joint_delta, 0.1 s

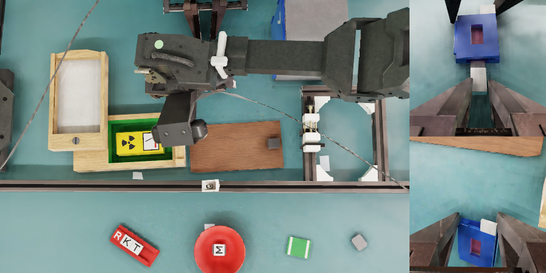R joints -6 54 -41 -2 100 -98, 64 21 22, 1 -40 -92, -3 92 -40, 35. L joints 37 59 -28 -46 99 135, 157 23 13, -85 -4 -53, -4 100 -1, 13. Camera -162 14 804, 18 1 -98, 1 -100 -1

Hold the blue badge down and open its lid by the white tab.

R496444555497497496499 L499508496508504499487
